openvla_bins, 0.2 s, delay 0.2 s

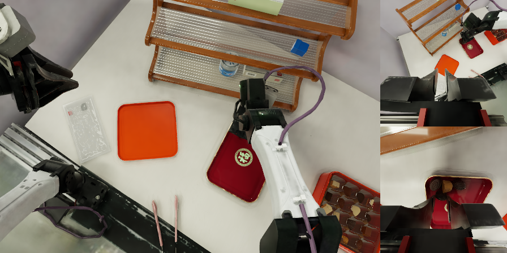R 162 16 757, 15 -3 99, 90 41 -13, 30. L -214 -85 427, 72 -34 60, 56 79 -23, 20. Camera 762, 1 -27 -96

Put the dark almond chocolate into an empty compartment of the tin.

156 158 109 129 128 130 71 128 128 128 128 128 128 58
